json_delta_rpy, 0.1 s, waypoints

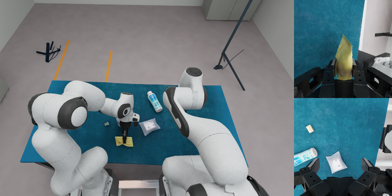R 330 -244 319, 0 1 -100, -100 -2 0, 85. L 234 88 82, -59 8 -81, -81 -2 59, 27. Camera -146 -26 1154, 56 -3 -83, -2 -100 3

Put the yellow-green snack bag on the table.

{"left": {"position": {"x": -4.2, "y": -15.9, "z": -37.8}, "rotation": {"roll": -4.4, "pitch": 4.2, "yaw": -1.4}}}
